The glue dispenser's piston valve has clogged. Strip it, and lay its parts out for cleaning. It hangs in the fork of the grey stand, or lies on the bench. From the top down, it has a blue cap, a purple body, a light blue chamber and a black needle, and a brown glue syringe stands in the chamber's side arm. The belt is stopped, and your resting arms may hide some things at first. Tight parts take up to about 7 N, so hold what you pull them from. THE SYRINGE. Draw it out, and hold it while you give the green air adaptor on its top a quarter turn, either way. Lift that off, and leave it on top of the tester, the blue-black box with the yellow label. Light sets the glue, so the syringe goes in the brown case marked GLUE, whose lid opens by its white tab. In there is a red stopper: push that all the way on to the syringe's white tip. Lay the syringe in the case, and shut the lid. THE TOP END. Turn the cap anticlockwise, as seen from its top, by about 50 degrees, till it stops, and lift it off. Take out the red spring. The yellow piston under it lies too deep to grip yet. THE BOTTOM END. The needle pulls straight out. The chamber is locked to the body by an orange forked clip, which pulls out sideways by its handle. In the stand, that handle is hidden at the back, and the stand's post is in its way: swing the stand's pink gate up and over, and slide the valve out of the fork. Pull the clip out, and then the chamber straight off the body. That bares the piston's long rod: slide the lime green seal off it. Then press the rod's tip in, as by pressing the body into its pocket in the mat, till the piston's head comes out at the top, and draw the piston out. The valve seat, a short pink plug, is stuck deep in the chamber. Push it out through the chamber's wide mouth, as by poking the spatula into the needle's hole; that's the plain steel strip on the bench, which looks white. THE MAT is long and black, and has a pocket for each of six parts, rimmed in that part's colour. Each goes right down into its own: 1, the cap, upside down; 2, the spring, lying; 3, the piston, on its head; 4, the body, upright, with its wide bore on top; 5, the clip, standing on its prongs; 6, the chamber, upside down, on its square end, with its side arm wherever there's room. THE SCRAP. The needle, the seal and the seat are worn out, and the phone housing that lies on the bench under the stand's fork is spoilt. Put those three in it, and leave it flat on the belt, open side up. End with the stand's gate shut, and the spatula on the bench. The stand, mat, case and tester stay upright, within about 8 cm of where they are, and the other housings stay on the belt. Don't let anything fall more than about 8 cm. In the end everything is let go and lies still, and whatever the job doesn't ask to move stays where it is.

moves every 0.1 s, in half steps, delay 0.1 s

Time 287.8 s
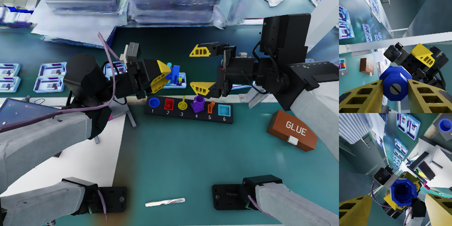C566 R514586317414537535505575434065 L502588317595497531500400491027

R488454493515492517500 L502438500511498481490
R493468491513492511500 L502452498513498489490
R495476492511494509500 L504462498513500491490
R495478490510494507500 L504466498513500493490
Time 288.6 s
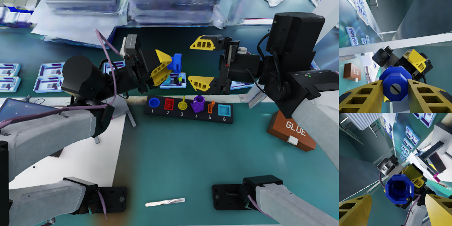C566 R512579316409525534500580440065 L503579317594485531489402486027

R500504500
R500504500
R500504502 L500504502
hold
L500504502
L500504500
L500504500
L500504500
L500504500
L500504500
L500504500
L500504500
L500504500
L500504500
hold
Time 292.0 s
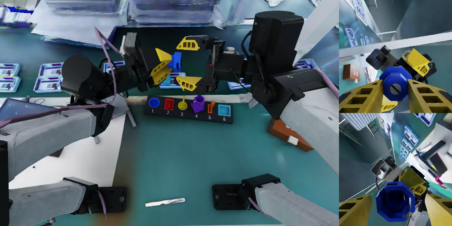C566 R505580317410527534501579439065 L503579318594485531489402486027

R496496500
hold
hold
hold
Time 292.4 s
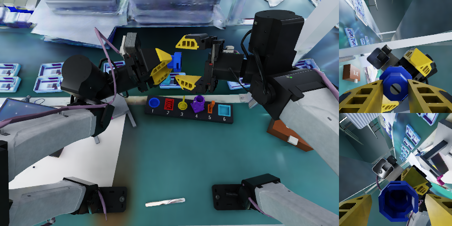C566 R504579317409526534501580440065 L503579318594485531489402486027

hold
hold
R500500500500500500462
R500500500500500500462
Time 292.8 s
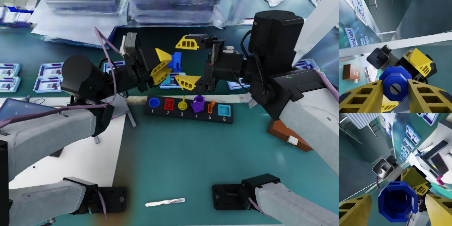C566 R504579317409526534500580440057 L503579318594485531489402486027

R500500500500500500480
R500500500500500500487
R500500500500500500487
R500500500500500500487
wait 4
L500500500500500500515
L500500500498500500515
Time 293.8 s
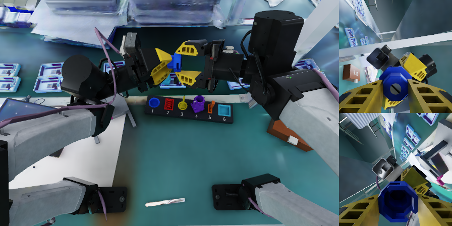C566 R504579317409526534500580440042 L503579318594485531489402486027

L500500500498500500514
hold
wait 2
R518500499500500498490 L484504497500500502500
R534502500500502496490 L466508494504500504500
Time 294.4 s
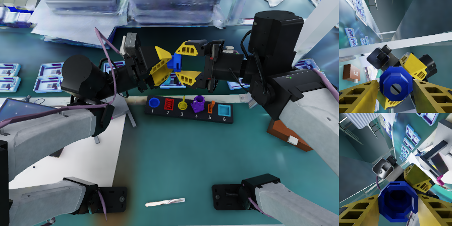C566 R504579317409526534501580440042 L503579318594486531489401487041

R524510498501500490490 L478514466509506511500
R509514493503498484490 L494514439517510517500
R491518491503494480490 L516516417525516522500
R486520497506496476490 L522524409526520524500
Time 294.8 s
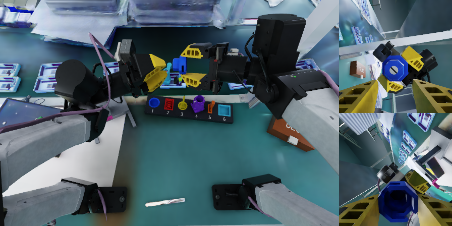C566 R507583317411530535503579439042 L500582313595490530494401485041

R490520505506500474490 L524538417524518526500
R491526507506502470490 L523552423520516525500
R491528509506504468490 L525558426522516526500
R489530509506504468490 L527560428522516528500
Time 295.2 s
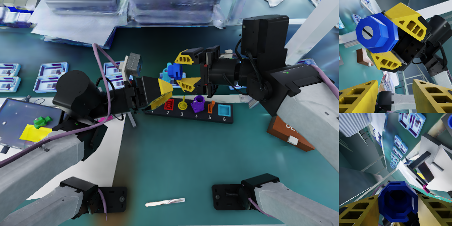C566 R504587316415541534514579440042 L503587300598497519503404473041

R491532511506504466490 L529562432524514528488
R493534514506504464490 L528564436524514528488
R493530514508504466490 L524564443524510528493
R493530514508504466490 L524566447524508530500
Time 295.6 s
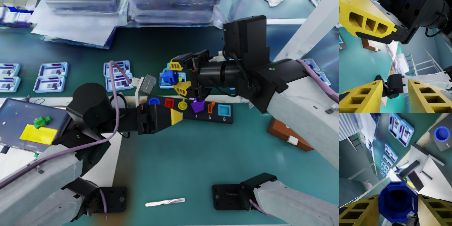C566 R502594317422553534526576440042 L509595287599508508510408462030

R493532514506504464490 L524566445526508530500
R495528514506504466490 L519560453524508528500
R495530516506504464490 L515564455526508530500
R495534514507506462490 L513564453528508530500
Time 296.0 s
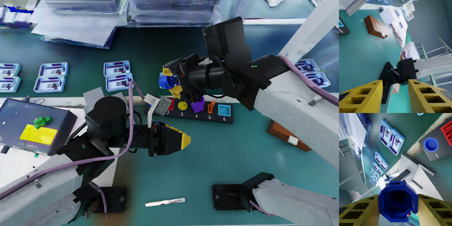C566 R499600317432564535537572441042 L513604277598521501519415451030

R497528514506504468490 L509554460526506526500
R497532514506506464490 L505554456528508528500
R497534516507506462490 L501558456530510530500
R497524516506504468490 L500546466524508524500
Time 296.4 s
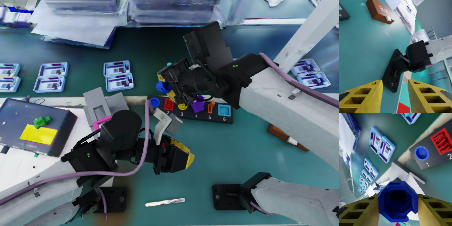C566 R496606318442573536548566442042 L515612268594534496525424440030

R497530516506504464490 L495552462526510526500
R499536518507506460490 L491556459530512530500
R499526514506504466490 L492542467524508524500
R499532514506506464490 L484544465526510526500
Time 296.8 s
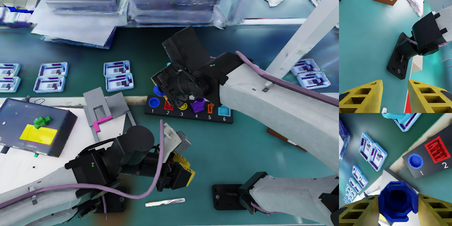C566 R493613319455581538557559443042 L516619258588547491527435429030

R501534514507506460490 L478548466530512528500
R493540516507506454490 L469554454534518532500
R491548515505506450490 L461558451536520536500
R499550516505508448490 L451558461536518536500
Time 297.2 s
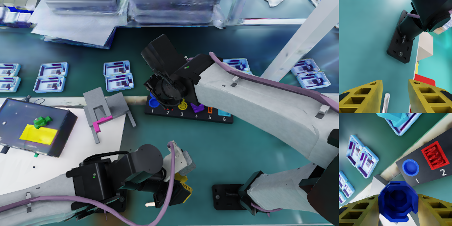C566 R490619319469587539567549445042 L513626250580559489527448419030

R503548516505510448490 L444558468537516539500
R507544515505510450490 L437554476537516539500
R507542513507512452490 L433552477539516539500
R513532511505510458490 L431546489538514537500
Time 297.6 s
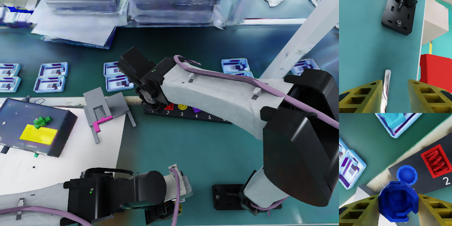C566 R485629321491590542577533445042 L505634240565575489520469407030

R517522509504510464490 L434536498536512532500
R521512509504508472490 L441526508532508528500
R522506507503508478490 L449518513528504524500
R520508503503506482490 L459512513523504520500
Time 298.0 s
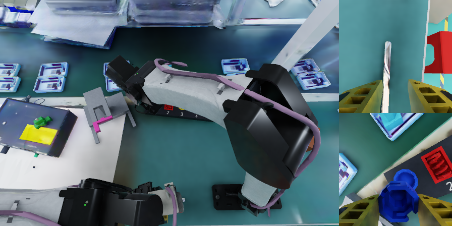C566 R485633322500590543579526444042 L497639238554584494516483403030

R518508503501506484490 L469504514519502513500
R518508503501504486490 L477498512517500511500
R516508503501504488490 L481496509515502509500
R516508503501504488490 L483494509514500507500
